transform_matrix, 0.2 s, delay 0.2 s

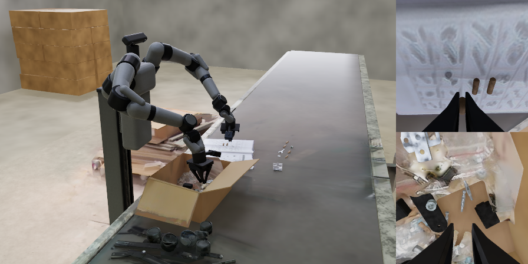R 428 -269 88, 14 2 -99, 88 -45 11, 19. L 385 330 45, -4 25 -97, -98 -18 -1, 6. Camera 903 -1660 839, -32 89 -34, 94 34 0
right matrix: 0.447 0.884 0.136 0.428 0.891 -0.454 0.018 -0.269 0.077 0.114 -0.990 0.088; gripper: 0.019
left matrix: 0.179 -0.983 -0.040 0.385 -0.950 -0.183 0.254 0.330 -0.257 -0.008 -0.966 0.045; gripper: 0.006

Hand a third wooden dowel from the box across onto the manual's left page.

right matrix: 0.481 0.871 0.100 0.432 0.877 -0.478 -0.049 -0.278 0.006 0.111 -0.994 0.062; gripper: 0.020
left matrix: 0.183 -0.982 -0.041 0.385 -0.949 -0.188 0.255 0.332 -0.258 -0.008 -0.966 0.029; gripper: 0.000
